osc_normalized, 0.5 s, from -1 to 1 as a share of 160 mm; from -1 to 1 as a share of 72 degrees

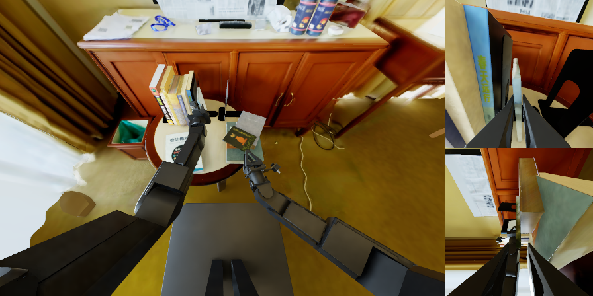R 462 -84 83, 97 26 -1, -1 1 -100, 32. L 724 133 111, 100 0 0, 0 -99 13, 14. Base. Camera 218 28 565, 49 -1 -87, 0 -100 1

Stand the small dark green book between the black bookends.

[0.138, 0.031, -0.008, -0.005, -0.001, -0.002, 0.36, -0.257, 0.076, -0.007, -0.002, 0.003, 0.003, 0.74, 0.000, 0.000, 0.000]
